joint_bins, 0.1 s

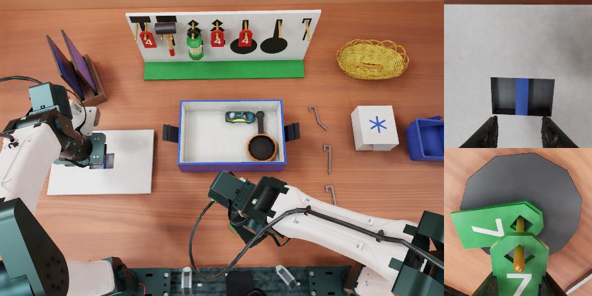R joints 58 92 49 -50 -2 21, 121 -41 43, -6 -1 -100, 60 -80 -3, 29. L joints 15 92 55 -45 0 15, 286 332 69, 14 4 -99, 2 -100 -4, 33. Camera 56 26 795, 32 1 -95, -1 -100 -1

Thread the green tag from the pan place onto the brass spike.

128 131 129 128 128 128 0 128 128 128 128 128 128 86
